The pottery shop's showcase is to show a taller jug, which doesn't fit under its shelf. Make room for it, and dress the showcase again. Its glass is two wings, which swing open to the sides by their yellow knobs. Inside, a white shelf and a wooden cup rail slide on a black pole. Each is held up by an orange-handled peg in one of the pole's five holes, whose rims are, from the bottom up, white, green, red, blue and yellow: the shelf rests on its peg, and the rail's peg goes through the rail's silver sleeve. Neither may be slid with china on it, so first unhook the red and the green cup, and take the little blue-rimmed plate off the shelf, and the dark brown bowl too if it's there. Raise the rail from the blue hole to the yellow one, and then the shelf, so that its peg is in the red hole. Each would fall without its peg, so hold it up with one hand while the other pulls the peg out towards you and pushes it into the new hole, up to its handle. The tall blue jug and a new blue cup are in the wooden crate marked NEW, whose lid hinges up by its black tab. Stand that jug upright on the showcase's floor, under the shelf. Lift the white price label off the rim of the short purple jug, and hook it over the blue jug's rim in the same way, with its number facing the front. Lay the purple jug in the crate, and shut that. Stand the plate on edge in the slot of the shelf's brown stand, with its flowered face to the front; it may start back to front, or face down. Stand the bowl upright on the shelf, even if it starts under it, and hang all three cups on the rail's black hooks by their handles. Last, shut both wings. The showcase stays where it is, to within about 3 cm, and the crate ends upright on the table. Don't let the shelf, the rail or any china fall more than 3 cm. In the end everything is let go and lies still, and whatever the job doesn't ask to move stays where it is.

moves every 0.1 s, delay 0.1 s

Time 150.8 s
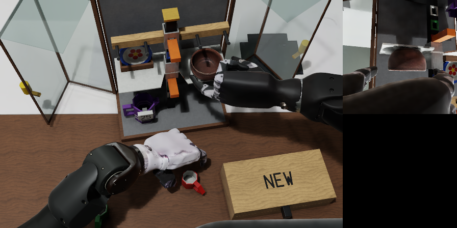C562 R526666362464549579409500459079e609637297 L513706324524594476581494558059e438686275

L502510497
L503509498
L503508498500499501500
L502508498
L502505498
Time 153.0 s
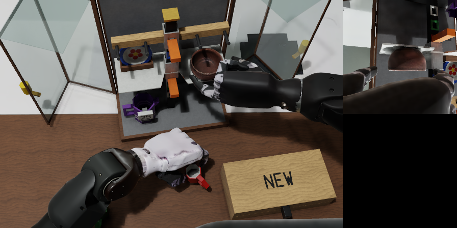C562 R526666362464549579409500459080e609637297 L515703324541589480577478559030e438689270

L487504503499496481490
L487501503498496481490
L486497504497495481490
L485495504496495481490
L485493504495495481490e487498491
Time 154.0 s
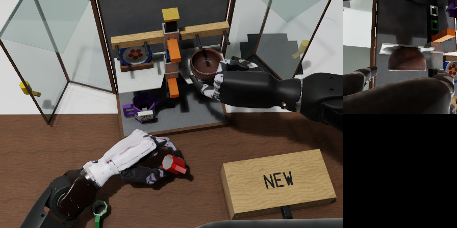C562 R526666362464549579409500459080e609637297 L503695327590539481539447575030e432694256

L484477509492494483490
L484477510491494484490
L484475511490494485490
L485472511490494485490
L485468512490493485490
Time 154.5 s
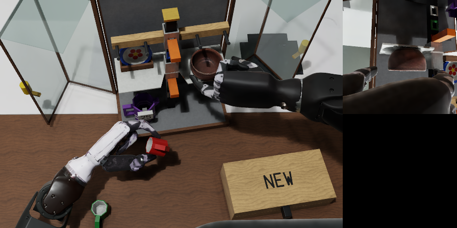C562 R526666362464549579409500459080e609637297 L495683332599508487516454587030e432695253

L485467513490493485490
L485465515490493486490
L485463517489492486490
L486460519490492486490
L486458521491492487490
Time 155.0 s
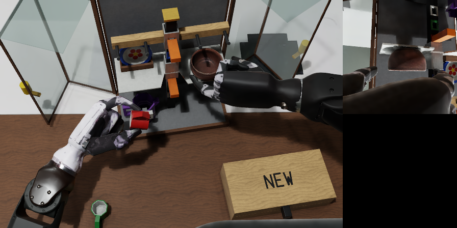C562 R526666362464549579409500459080e609637297 L487668340598481502493474596030e432694254

L488456523491491486490
L489454525491491486490
L495468514497495491490e500492517
L499482504502499497490e495493509
L501495499
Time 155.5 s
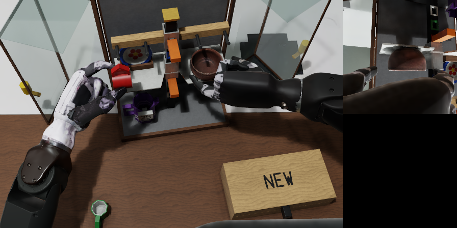C562 R526666362464549579409500459080e609637297 L482653349592465516479487597030e434693261

L500497499
L500498500
L500498500
L501498499
hold
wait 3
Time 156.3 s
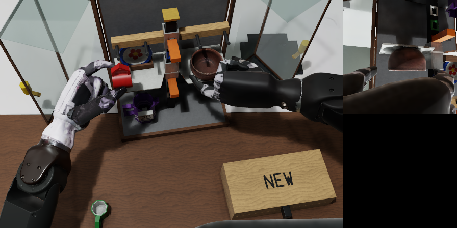C562 R526666362464549579409500459080e609637297 L482653349592465515479487597030e433692262

L499498509498500500490
L498497516497500500490
L498496514
L497500512e486486509
L497503511e482485508
L496506512
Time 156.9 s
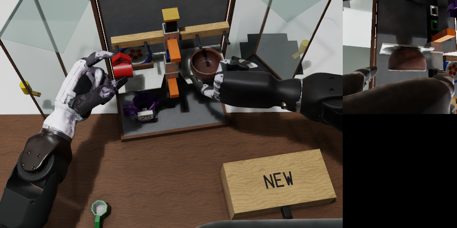C562 R526666362464549579409500459080e609637297 L482653354592464515480490597030e431688265

L498504509
L499504506
L500506504e491492503
L499507505e489491503
L498509505
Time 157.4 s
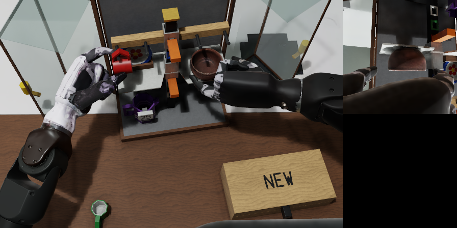C562 R526666362464549579409500459080e609637297 L482655357592465515480490597030e428685267

L498505504
L499503502
hold
L500501501500499500533
L500501500500500500533
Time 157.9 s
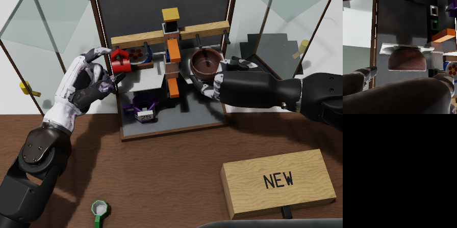C562 R526666362464549579409500459080e609637297 L481656358592465516479490597035e427684268

L501501500500500500518e497497501
L500501500500499500505
hold
hold
hold
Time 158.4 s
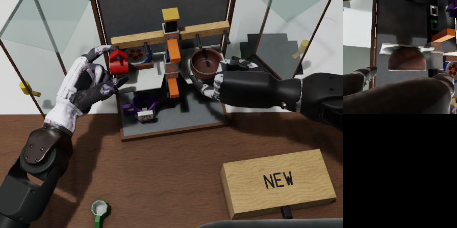C562 R526666362464549579409500459080e609637297 L481656358592465516479490597052e426684268

hold
hold
hold
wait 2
R494506487495502501500 L494500499
R488511474491504502500 L488501498
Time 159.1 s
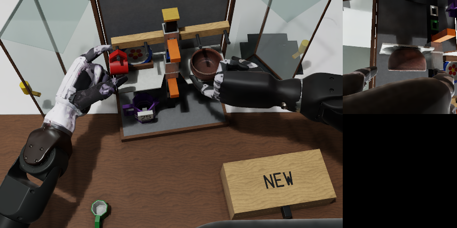C562 R525666361466551579408498461080e609637296 L480656358592465517479490597052e425683267

R484515467489504502500 L485501498
R483516468488505502500 L485503497
R481516470488505501500 L483503498
R480514472489504501500 L483502498e487493494
R477514473488505501493 L489502499e490494497
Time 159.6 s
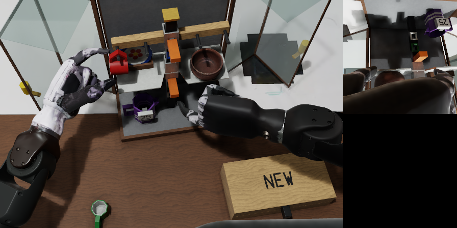C562 R519674347473565571404490473080e609641296 L474656357592464516479490597052e422682265

R473516472487505501493 L495502500
R475514475489504501500e482505509
R474515477488504501494e479505510
R473516478487505500494
R475511480490504500500
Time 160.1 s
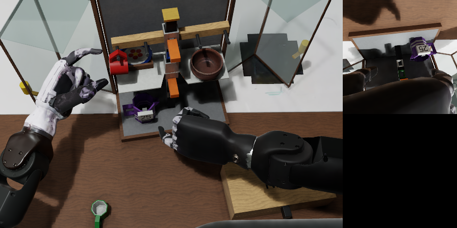C562 R509682336481580557402485488073e601645298 L472657357592465517478489597052e420681264

R474512480489504501500
R472515480486506501495
R477511484490504501495
R475510484489503501495
R473514483484506501500
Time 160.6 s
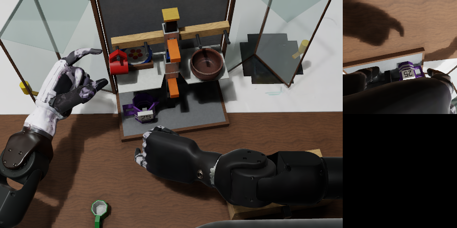C562 R498688326485590541401484499066e589651301 L472657357592465517478489597052e420681264

R471515484482507501495
R469515481482506502500
R472514484482506502500
R473514485482506502500
R475512487482505502500 Le496496501
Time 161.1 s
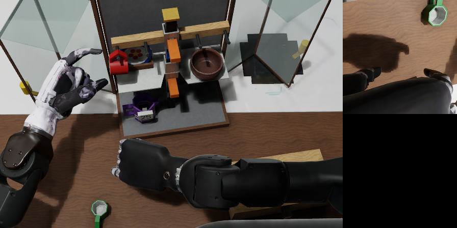C562 R486696318487599512402486517061e576657301 L472657357592465517478489597052e420681264

R476511487482505502500 Le496496501
R485507493489503501500
R487506494490502501500 L498498500
R487506494488502501500
R487506494489502501500
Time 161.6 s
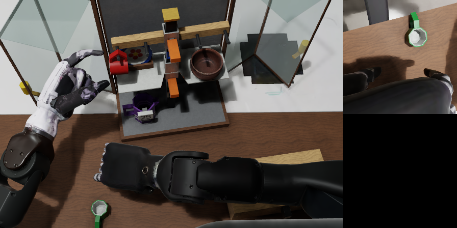C562 R478700314486598488404489526061e568661300 L472657356592465516479490597052e419680265

R490504495493501501500
R492503496494501501500
R493503497494501501500
R492503496494501501500
R492503496493501502500
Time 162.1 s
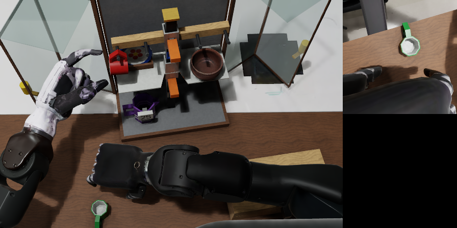C562 R475702312485596477405492529061e564663299 L472657356592465517479490597052e419680264

R492503496493501502500
R493503497494501501500
R494501497496500501500
R496499498
R497499499
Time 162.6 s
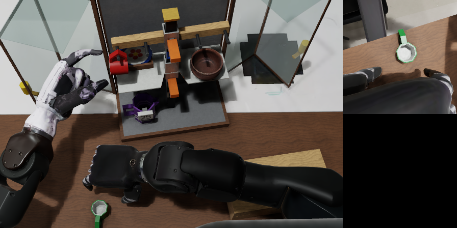C562 R473703310484594469405494530061e562664299 L472657356592465517479490597052e419680264

R498499499
R498499499
R498499500
hold
hold
hold
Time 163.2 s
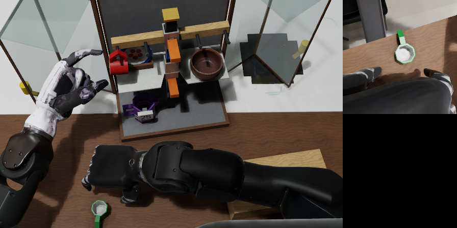C562 R472703310483594469405493530061e561664298 L472657356592465517479490597052e419680264

hold
R497505496
R495509494
R494511493500499500500
R497509496
R498508497
R498508497
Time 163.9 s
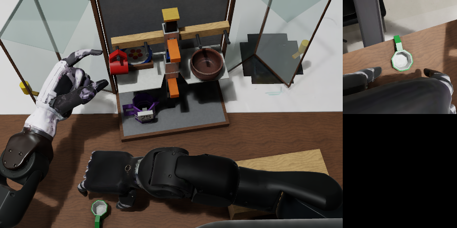C562 R470705308482593469405492530061e560666297 L472657356592465517479490597052e419680264

R498508495501499499500
R498508496
R497508496
R498507497
R499505498
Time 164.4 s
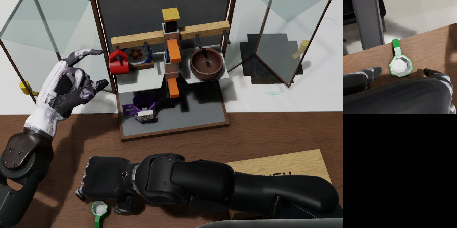C562 R468708306483594469404492528061e559667296 L472657356592465517479490597052e419680264

R500503500
R501502500500500500460
R501502500500499500460
R501502500501500499484
R501502501501500499489
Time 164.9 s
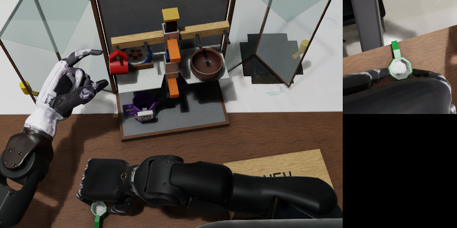C562 R468709306483593469404492528032e558667296 L472657356592465517479490597052e419680264

R501501501500500499489
R501501500500500499489
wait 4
R501489500
R501477501
R515468508496501507490
R529464515492502513490
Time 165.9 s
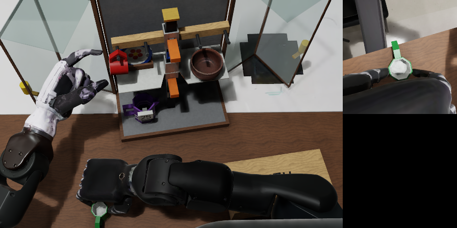C562 R469702304483592466404492526032e562666297 L472657356592465517479490597052e419680264

R539473523491504513490
R537480522491505512490
R532482517491504511490
R534478519490506513490
R538474522488507514490
